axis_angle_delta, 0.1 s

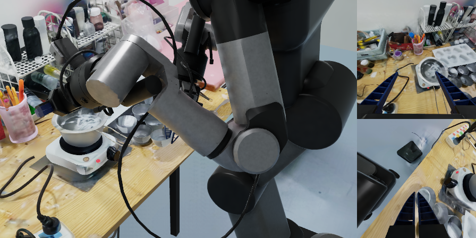R 183 109 44, -7 63 -77, 83 47 30, 6. L 334 321 228, 78 -20 -60, -25 -97 -1, 102. Camera -274 895 746, 39 -72 -58, -88 -48 0

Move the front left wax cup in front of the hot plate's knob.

right position: 0.2 0.2 1.2; rotation: 0.72 -0.70 -0.02 0.3; gripper: 0.0
